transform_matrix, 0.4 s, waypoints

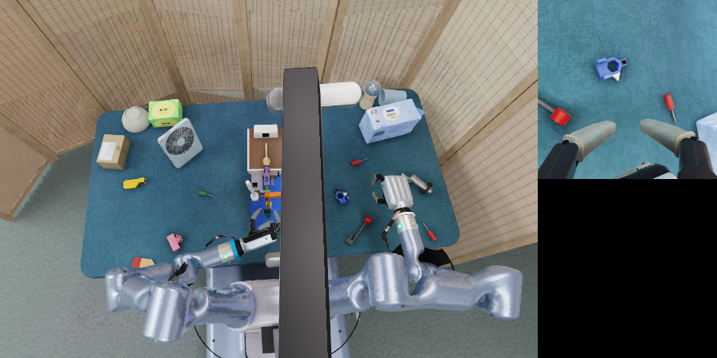R 329 -351 184, 36 33 -87, 93 -6 36, 21, tips 3 76 130, 5 122 137, -7 87 84, -25 86 81, -44 91 80. L 277 7 192, 97 -24 4, -24 -97 0, 35, tips -1 65 137, 1 123 144, 11 83 87, 29 84 82, 48 90 80. Camera -38 22 1253, 37 -2 -93, -8 -100 -1
right matrix: -0.067 0.931 0.358 0.329 0.943 -0.058 0.328 -0.351 0.326 0.359 -0.874 0.184; gripper: 0.021; thumb: 0.003 0.076 0.130; index: 0.005 0.122 0.137; middle: -0.007 0.087 0.084; ring: -0.025 0.086 0.081; little: -0.044 0.091 0.080
left matrix: -0.039 -0.240 0.970 0.277 0.011 -0.971 -0.240 0.007 0.999 0.001 0.041 0.192; gripper: 0.035; thumb: -0.001 0.065 0.137; index: 0.001 0.123 0.144; middle: 0.011 0.083 0.087; ring: 0.029 0.084 0.082; little: 0.048 0.090 0.080

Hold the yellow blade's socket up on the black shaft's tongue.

right matrix: -0.068 0.931 0.358 0.329 0.943 -0.058 0.329 -0.351 0.327 0.360 -0.874 0.185; gripper: 0.025
left matrix: -0.037 -0.237 0.971 0.240 0.007 -0.972 -0.237 0.017 0.999 -0.002 0.038 0.190; gripper: 0.041
